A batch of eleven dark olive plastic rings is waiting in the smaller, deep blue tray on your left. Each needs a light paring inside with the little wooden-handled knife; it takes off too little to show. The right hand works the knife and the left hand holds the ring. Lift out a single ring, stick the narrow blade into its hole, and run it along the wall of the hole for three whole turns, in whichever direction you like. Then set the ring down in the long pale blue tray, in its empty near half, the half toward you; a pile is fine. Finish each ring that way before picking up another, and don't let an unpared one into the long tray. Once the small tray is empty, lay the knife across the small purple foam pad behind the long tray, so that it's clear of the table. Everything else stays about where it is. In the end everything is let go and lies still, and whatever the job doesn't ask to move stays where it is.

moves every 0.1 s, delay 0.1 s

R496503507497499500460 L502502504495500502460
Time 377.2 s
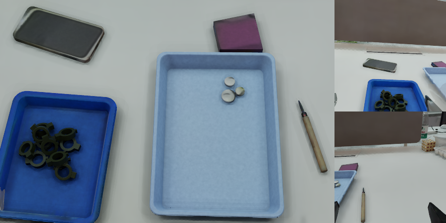C563 R571676310502508600600507497092 L431670310520502598597487480093

R492506513493498499460 L505504507491501503460
R489504521492497498460 L506504511487501505460
R488501526492497498471 L507505514483501507478
R486502529491497497484 L507506515482501508491
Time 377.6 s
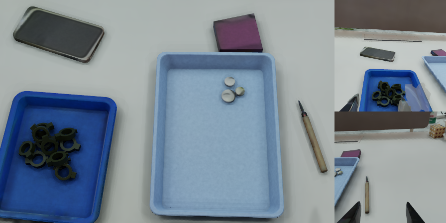C563 R567682316498523597600506501041 L434673313523518596597487480042

R486502529491497497495 L507507514481501508500
R487503529490497497500 L507508514481501508500
R486505529489497498500 L507509514481501508500
R486507528488497498500 L507509514481501508500
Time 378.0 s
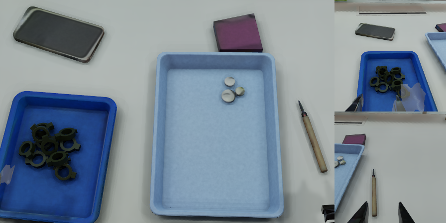C563 R560685326493539592600503506031 L437676319522544587597490480037

R486511527487496498500 L507508513480501508500
R487514526487496497500 L507508513480502507500
R486516525487495497500 L507510512480502507500
R487519524486495498500 L507511511480502508500
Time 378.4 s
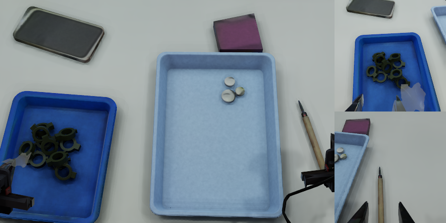C563 R555690337490555583599501511031 L441680325520567571598493479037

R489522523486495498500 L506511510480502508500
R492525519486495498500 L505511510480502508500
R495527517486495498500 L505512510480502508500
R498524513491497498500 L505513508479502508500
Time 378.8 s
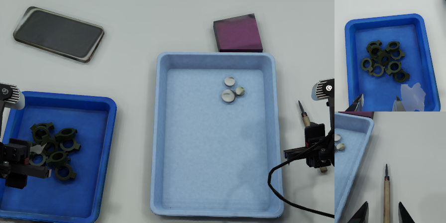C563 R551699345487570571599501517031 L444684330515585550597496478037

R499520509496498499500 L505513507479502508500
R500510505 L504514506479502508500
R500499504 L502515505479502508500
R500496503 L500515503480502508500
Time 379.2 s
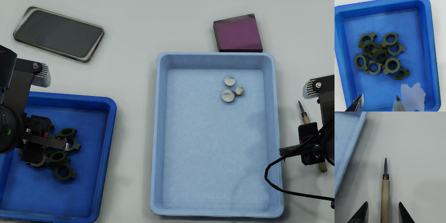C563 R551707347487575565598501519031 L446689335509596526597498476037

R500497502 L499513500483502507500
R499497502 L499510498486502506500
R499497502 L498508498490502504500
R500497501 L498507498493501503500
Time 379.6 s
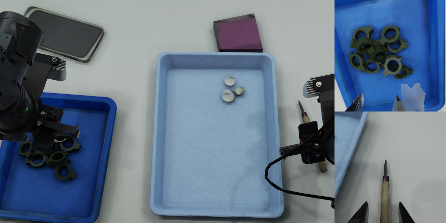C563 R551707348487574566598501519031 L447695337503600506597499474037

R500498501 L498506498495501502500
L498506499496501502500
L498506499496501502500
L498504499497500502500
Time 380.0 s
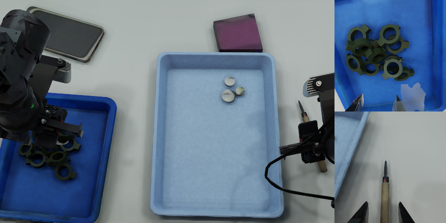C563 R551706348487574566598501519031 L447697337501600501596499473037

L497501498
L497499497
L498499497
L498499497
L497499497
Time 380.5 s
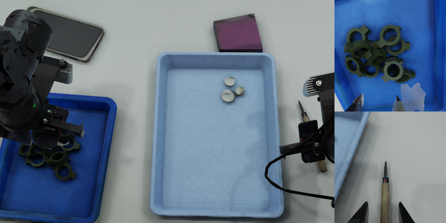C563 R550706348486574566598501519031 L447698337500600499596499473037

L498499498
hold
hold
hold
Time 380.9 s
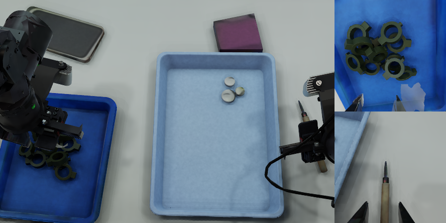C563 R550706348486574566598501519031 L447698337500600498596500473037

hold
R500503501
R500505502
R500506502
R499508501
R499509501499499500500
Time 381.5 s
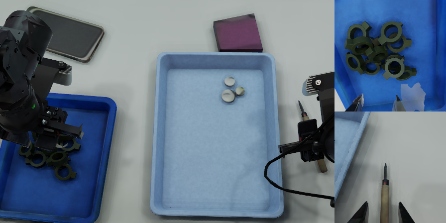C563 R550707349486573567598501519031 L447698337499600498596500473037

R500508501
R499509500
R499510501
R499509500499499500500
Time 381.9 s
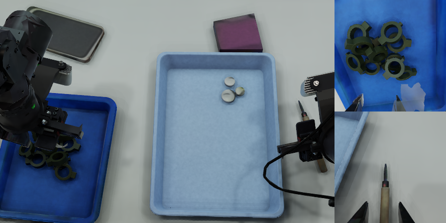C563 R550709350486573567598501520031 L447698337499600498596500473037

R499509499
R499511499
R500510498
R500510498
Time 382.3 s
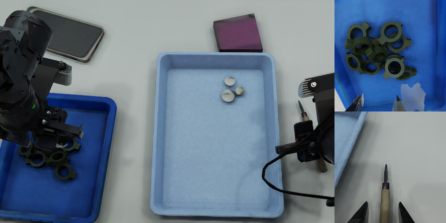C563 R550711350485573566598501521031 L447698337499600498596500473037

R500510499
R500510498
R500510497
R500511498
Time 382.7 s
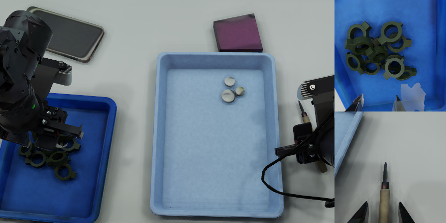C563 R550713351485573567598501521031 L447698337499600498596500473037

R500511498
R500510498
R500511497
R500511496
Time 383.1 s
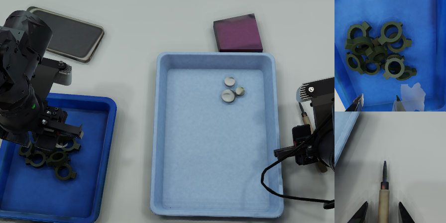C563 R550715351485573567598501521031 L447698337499600498596500473037

R500510495
R500510494497499499500
R501510493497499499500
R501510493496500499500
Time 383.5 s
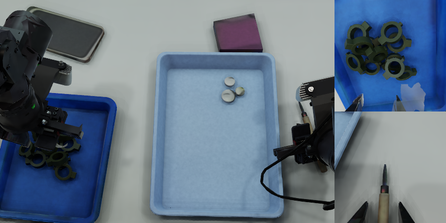C563 R549715352485571569598501521031 L447698337499600498596500473037

R501510493496500500500
R501510493496500500500
R500500500500500500500
hold
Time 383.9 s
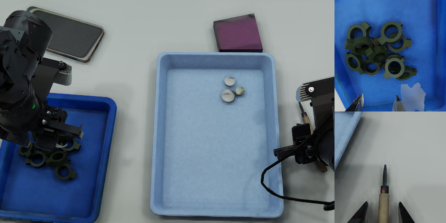C563 R549715352484571569598501521031 L447698337499600498596500473037

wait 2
R501501500500500500469 L501501501499501496500
R501501500500500500469 L502502502498501493500
R501487500500501499484 L505504503498502488500
R502474500500501499491 L506507503497502486500
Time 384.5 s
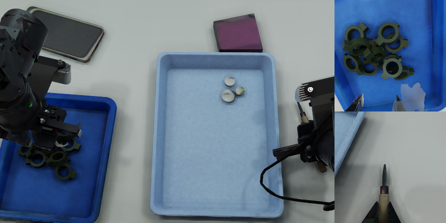C563 R549715352484571568598501522010 L447698337505600498596495472037

R501468502504496503491 L507509503496503484500
R498465506509490506491 L507509502496503484500
R495470505511485508491 L507507502497503486500
R493474504512483509491 L507506501497503488500
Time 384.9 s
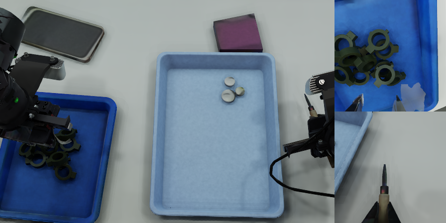C563 R551707351479570568596504527010 L448700338522597494593477471037

R491474506513482510491 L506505500498502492500
R490471508515482510491 L504503500499501496500
R490471508515482509491 L503502500
R490473507515482509491 L503502500
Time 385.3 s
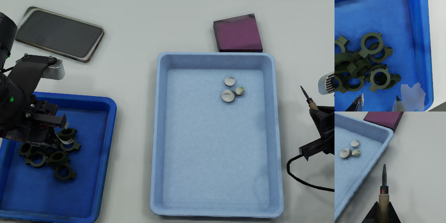C563 R549701351457558569588512545010 L449700338529595492591470470037

R489474507515482509491 L503502500
R488473508515482509491 L503502500
R487473509515482509491 L502502500
R487475509515482510491 L501502500
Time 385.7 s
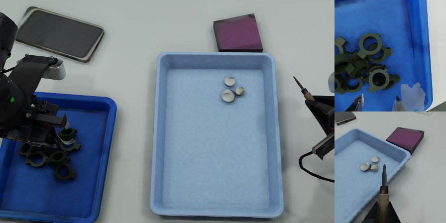C563 R547696353438543565576515563010 L450701338530595492590469470037

R487477508515482509491
R487478508515482509491
R486479508515482509491
R486481507514482509491
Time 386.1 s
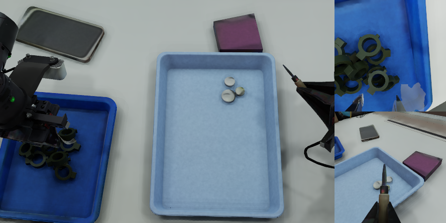C563 R543691356421526555560514579010 L450701338530595492590469470037

R490483504511488506491
R492485503510490505491
R492486504509490505491
R492488503509489505491
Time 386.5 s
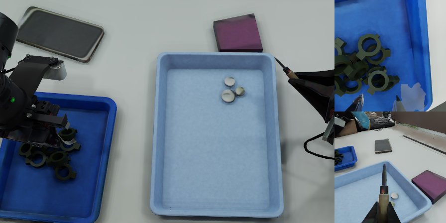C563 R540689359412514546548511587010 L450701338530595492590469470037

R493488502508491504491
R493488502508491504491
R492488502508490504491
R494490501507492503491
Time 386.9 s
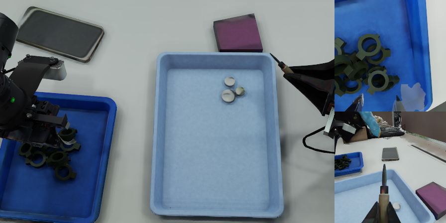C563 R538688360408506538538508592010 L450701338530595492590469470037

R496491499506495502491
R498491499505497500491
R498492499504498500491
R498493499503499500491
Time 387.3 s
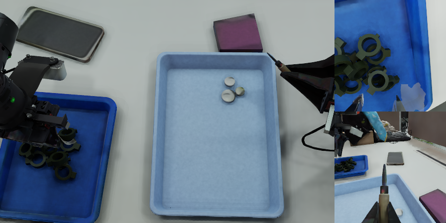C563 R537688361406503533534507594010 L450701338530595492590469470037

R498492499504499500491
R499494499
R500495499
R500497500
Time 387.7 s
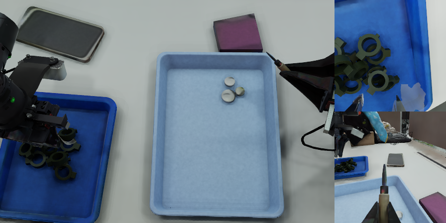C563 R537687360406502533533505594010 L450701338530595492590469470037

R500497500
hold
hold
hold
